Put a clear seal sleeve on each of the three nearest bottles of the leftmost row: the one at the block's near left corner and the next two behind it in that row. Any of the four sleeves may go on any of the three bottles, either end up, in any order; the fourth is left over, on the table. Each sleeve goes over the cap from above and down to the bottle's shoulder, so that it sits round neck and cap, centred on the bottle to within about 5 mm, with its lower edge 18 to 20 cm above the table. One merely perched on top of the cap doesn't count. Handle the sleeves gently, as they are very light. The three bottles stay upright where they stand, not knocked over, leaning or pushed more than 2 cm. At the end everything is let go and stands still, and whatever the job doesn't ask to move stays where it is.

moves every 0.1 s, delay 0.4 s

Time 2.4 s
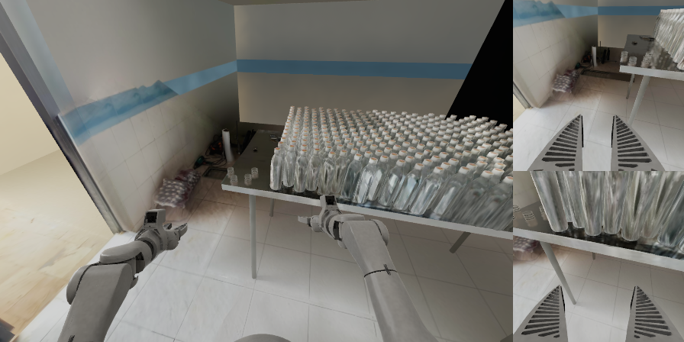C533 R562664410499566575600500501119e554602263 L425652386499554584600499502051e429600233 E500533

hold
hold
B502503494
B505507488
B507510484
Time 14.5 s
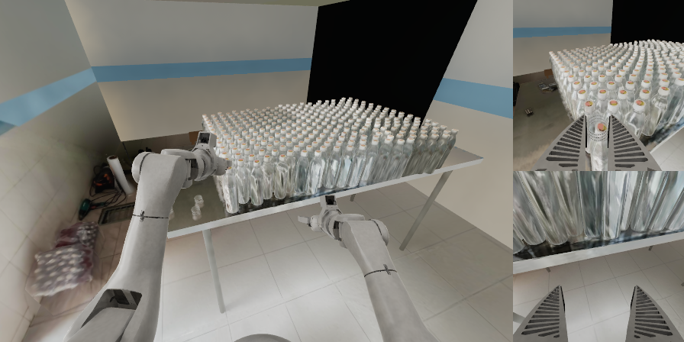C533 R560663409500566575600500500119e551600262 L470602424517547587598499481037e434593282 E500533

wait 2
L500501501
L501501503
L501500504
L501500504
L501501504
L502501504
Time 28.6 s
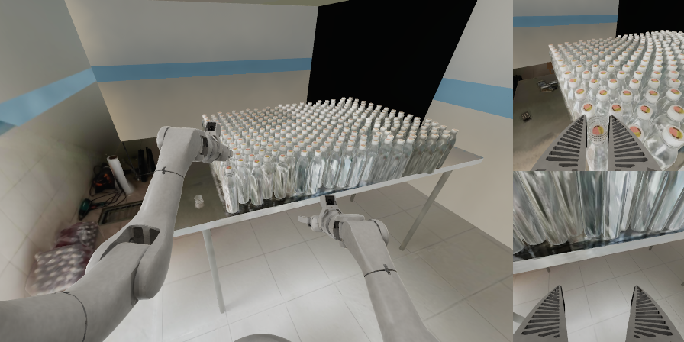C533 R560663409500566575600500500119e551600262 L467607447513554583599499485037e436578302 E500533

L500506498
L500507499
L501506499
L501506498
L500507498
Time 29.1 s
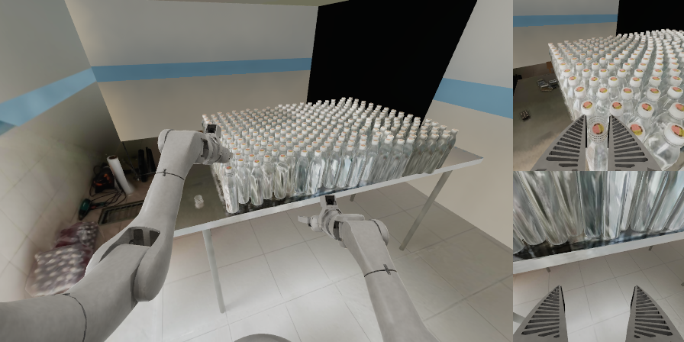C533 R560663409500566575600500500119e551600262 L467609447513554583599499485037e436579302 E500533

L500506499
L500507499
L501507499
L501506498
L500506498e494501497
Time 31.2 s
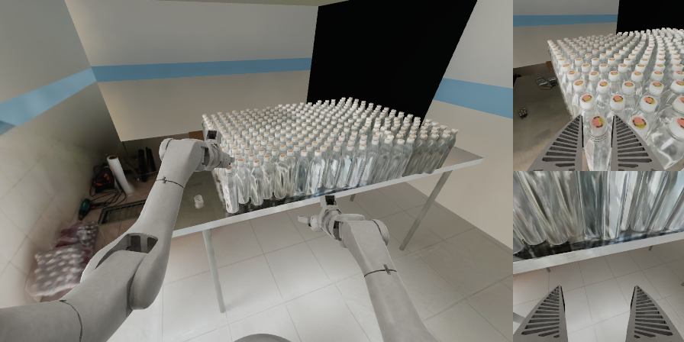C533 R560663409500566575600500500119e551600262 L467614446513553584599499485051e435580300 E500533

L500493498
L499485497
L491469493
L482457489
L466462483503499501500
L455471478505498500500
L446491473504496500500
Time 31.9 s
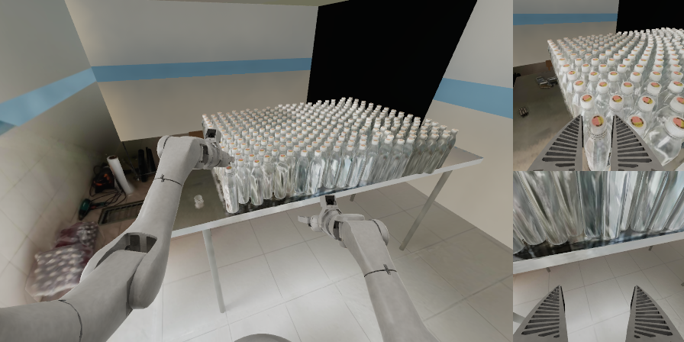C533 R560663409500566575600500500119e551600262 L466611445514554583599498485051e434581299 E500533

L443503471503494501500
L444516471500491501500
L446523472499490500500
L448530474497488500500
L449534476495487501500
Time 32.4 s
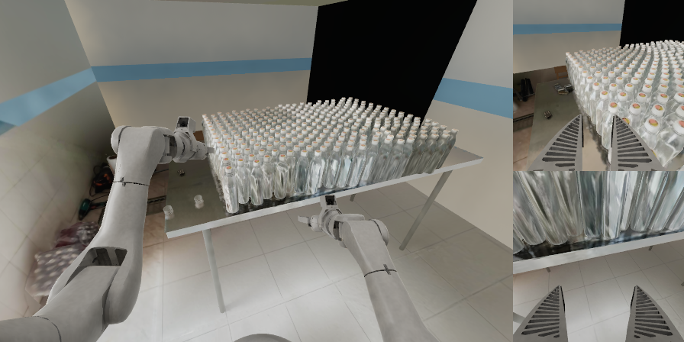C533 R560663409500566575600500500119e551600262 L446597435510549587599498489051e425584292 E500533

L455540478496487501500e503512477
L458545479498488500500e505514473
L465553481499489500500
L470558483499489500500
L479561487499492500500
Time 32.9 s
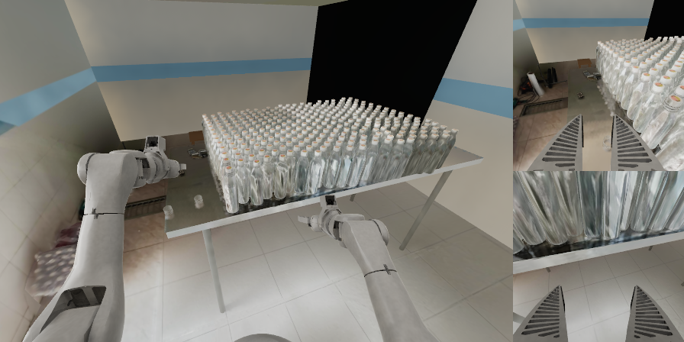C533 R560663409500566575600500500119e551600262 L419610422493552585600499509051e423591278 E500533

L485562490499494500500
L491553494499496500500
L495544498
L497529501
L500518501
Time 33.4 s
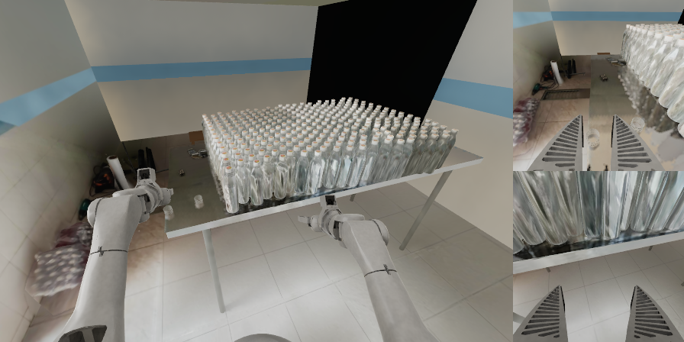C533 R560663409500566575600500500119e551600262 L404636415479553582597499526051e427597266 E500533

L501507502
L501502501
L501499501
L501498501
L501499501
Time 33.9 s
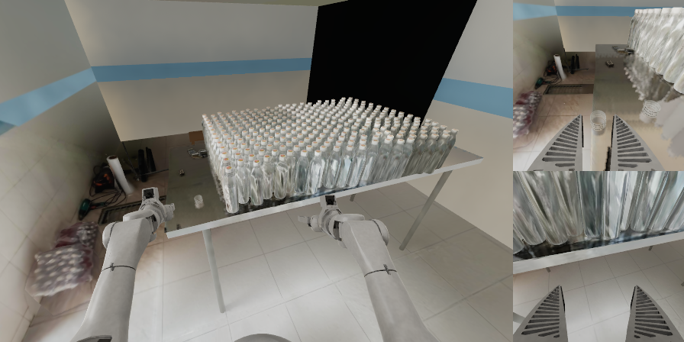C533 R560663409500566575600500500119e551600262 L402653414476554581596498529051e428598264 E500533

L501499501
L501499501
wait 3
L499505504
L498510508
L496514515
L494516519
L494513518501500501495
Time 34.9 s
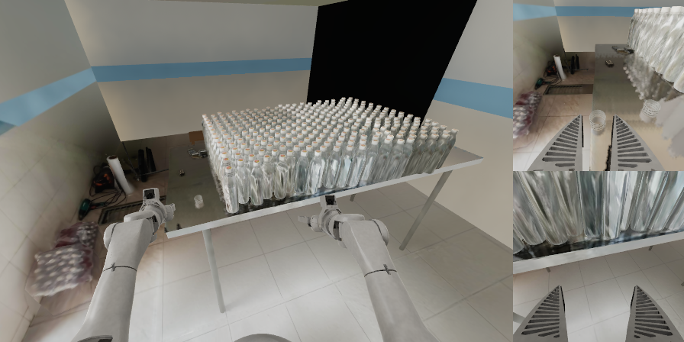C533 R560663409500566575600500500119e551600262 L402653415476554581596499529051e428598264 E500533

L494509516501500501495
L496506512
L497502509
L498499505500500500495
L498498502500500500495
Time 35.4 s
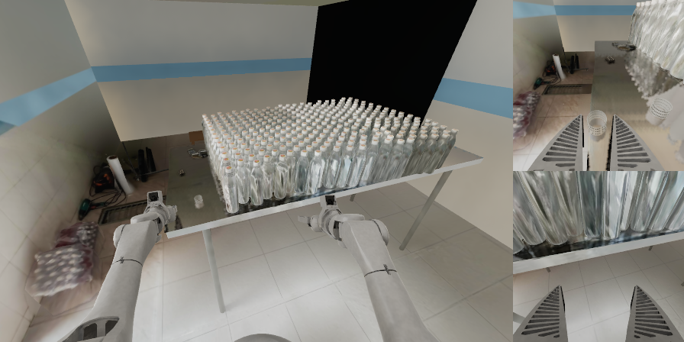C533 R560663409500566575600500500119e551600262 L400661421476554581596499529047e427596270 E500533

L499499501500500500495
L499500500500500500495
L499500500500500500495
L499500500500500500495
L499500500500500500495
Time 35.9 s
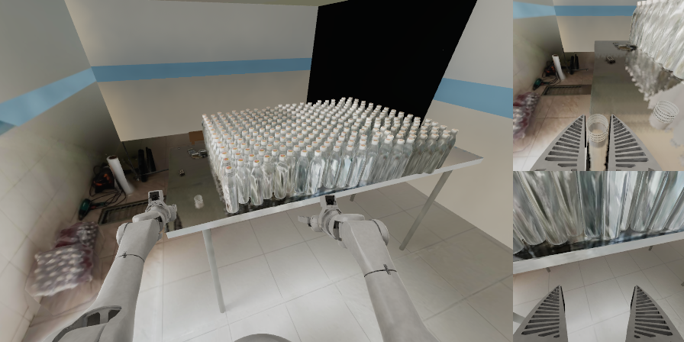C533 R560663409500566575600500500119e551600262 L399662424476553581596499529040e427595274 E500533

L500500500500500500495
L500500500500500500509
hold
hold
hold
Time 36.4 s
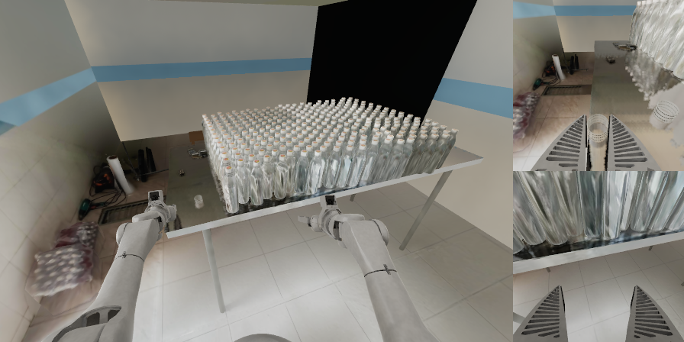C533 R560663409500566575600500500119e551600262 L399662424476553581596499528037e427595274 E500533

L501490501
L502481501
L510462505
L518450508
L529441515500505499500
L534439520500508499500
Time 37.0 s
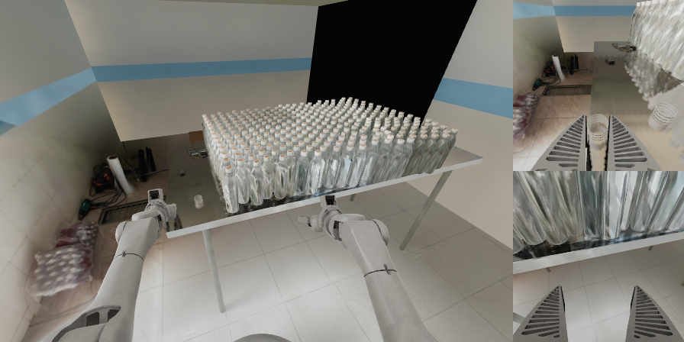C533 R560663409500566575600500500119e551600262 L399660424476553581596499528037e427594274 E500533

L536440523501511500500
L540442524501514500500
L542447525501516500500
L543448527501516500500
L545454529500514500500
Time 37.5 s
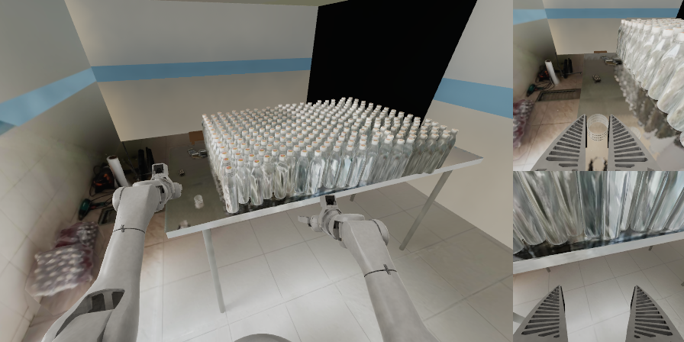C533 R560663409500566575600500500119e551600262 L412635430483554582598499521037e427592280 E500533

L547458531500512500500
L553467532501508500500
L556474532501505500500
L553485527
L546490523
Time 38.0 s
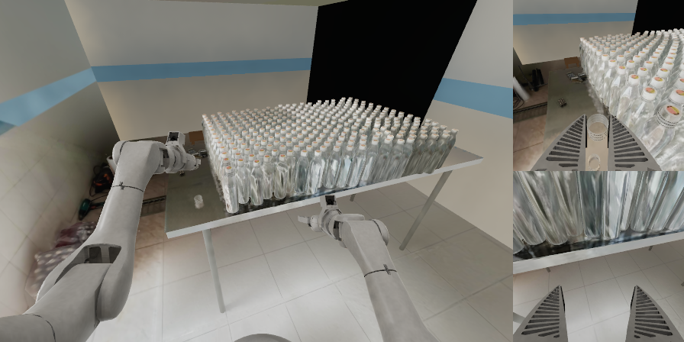C533 R560663409500566575600500500119e551600262 L435611443506554584600499494037e423580295 E500533

L533497515
L522498509
L509499504
L504499501
hold
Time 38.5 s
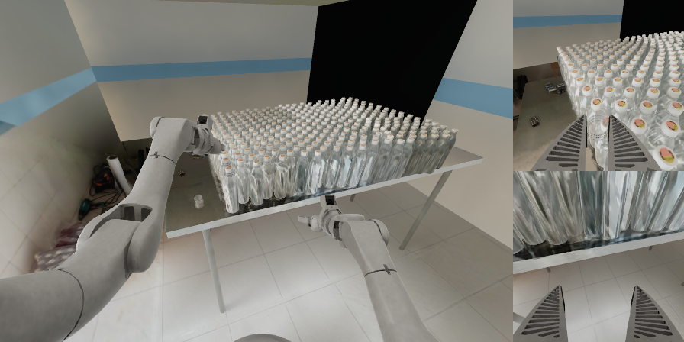C533 R560663409500566575600500500119e551600262 L459604456511554584599499487037e432570308 E500533

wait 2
L499500502
L500500504
L500500505
L500500505
L501500504
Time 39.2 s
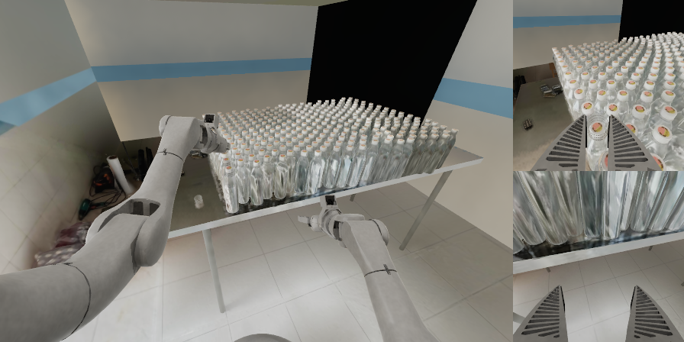C533 R560663409500566575600500500119e551600262 L463604458511554584599499487037e435569310 E500533

L501501504
L501502503
L501503502
L501503501
L501503501
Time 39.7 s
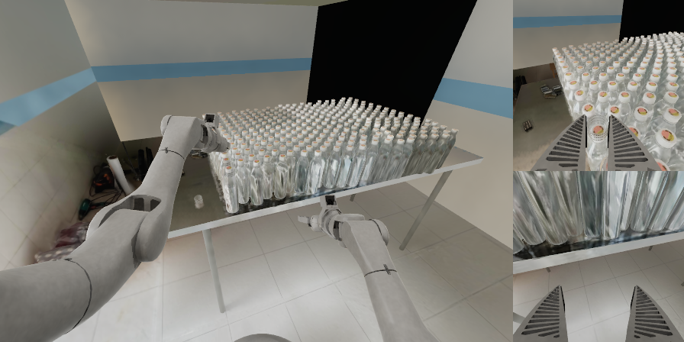C533 R560663409500566575600500500119e551600262 L463604460511554584599499488037e435567311 E500533

L501504500
L501504500
L501505500
L501506499
L501506499
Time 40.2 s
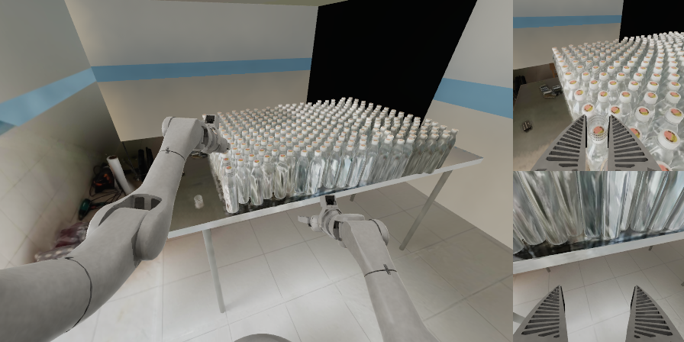C533 R560663409500566575600500500119e551600262 L463605461511553584599499488037e435567311 E500533

L501507499
L501506499
L501506499
L501507499
L501506499
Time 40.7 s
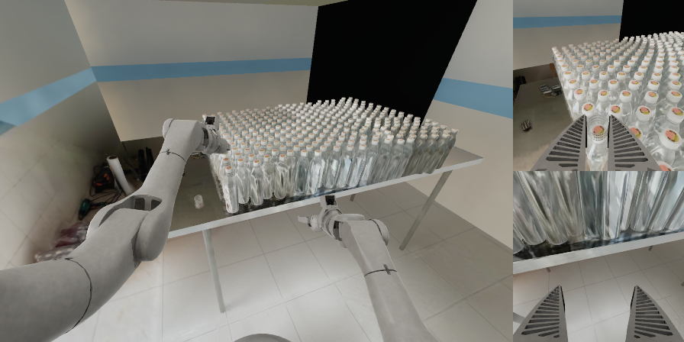C533 R560663409500566575600500500119e551600262 L463606461511553584599499488037e435567311 E500533

L501506499
L502506499
L502506499
L501506499
L500507499
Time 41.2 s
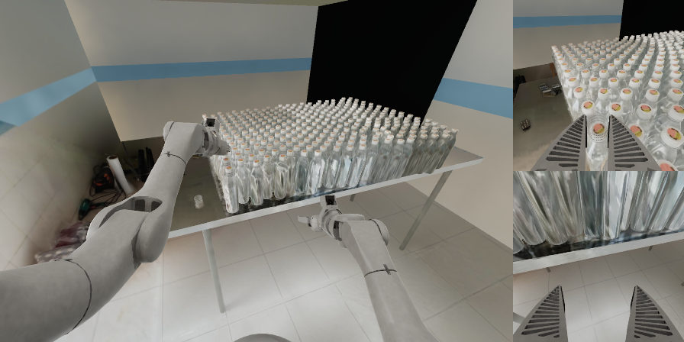C533 R560663409500566575600500500119e551600262 L463608461511553584599499488037e435568311 E500533

L501506498
L501506498
L500506499
L500505500
L501506499
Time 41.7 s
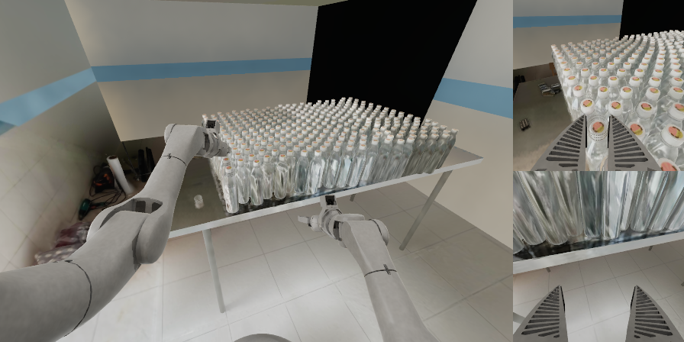C533 R560663409500566575600500500119e551600262 L463610461511553584599499488037e435568311 E500533

L501506499
L501506499
L501506499500500500515
L501507499500500500515
L500506499499500500509
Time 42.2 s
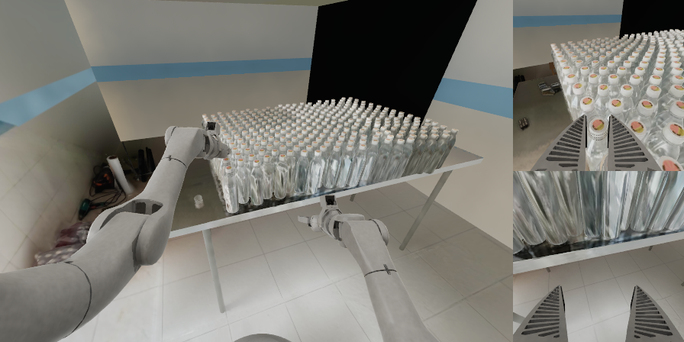C533 R560663409500566575600500500119e551600262 L463612461511553584599499488037e435568310 E500533

L500504499
hold
hold
hold
L499492498
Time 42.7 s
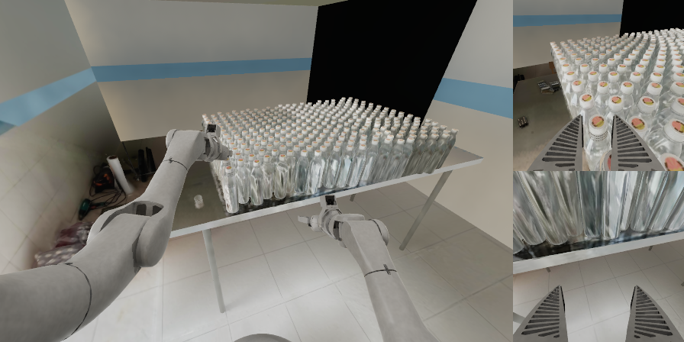C533 R560663409500566575600500500119e551600262 L463614461511553584599499488051e435569310 E500533

L499483498
L492469489501500500509
L485461480501499499509
L475470463500500499505
L469479451501500499500
L468492452502500500500
L474500457503500500500
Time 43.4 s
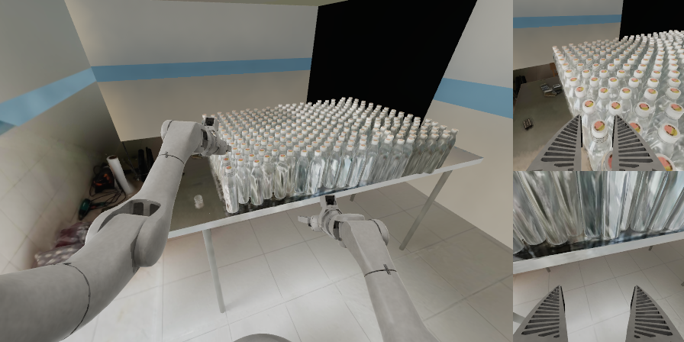C533 R560663409500566575600500500119e551600262 L462605458511553584599500488057e434570308 E500533

L482503470503500500500
L490504480
L496503491
L499502497
hold
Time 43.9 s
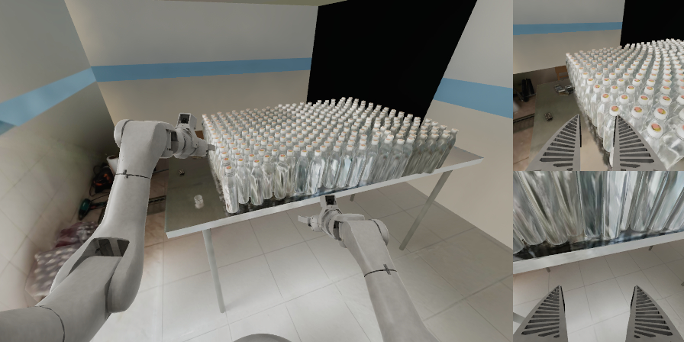C533 R560663409500566575600500500119e551600262 L448595438510550586599500488059e425581296 E500533

hold
hold
hold
hold
hold
hold
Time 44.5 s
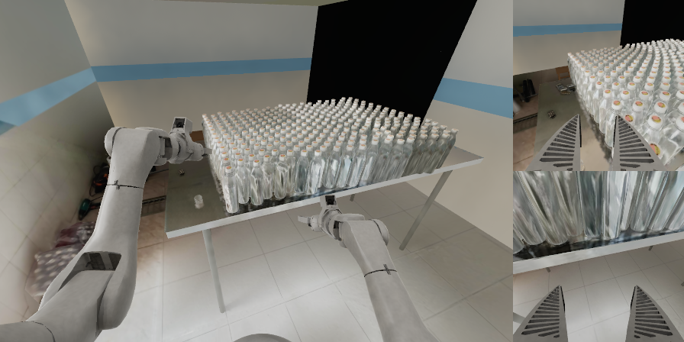C533 R560663409500566575600500500119e551600262 L446596434511549586599500488059e423583291 E500533

hold
hold
hold
hold
hold
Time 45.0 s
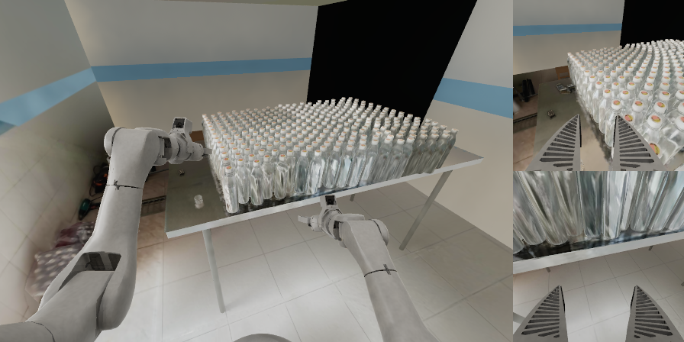C533 R560663409500566575600500500119e551600262 L446596434511549586599499488059e423583291 E500533

done
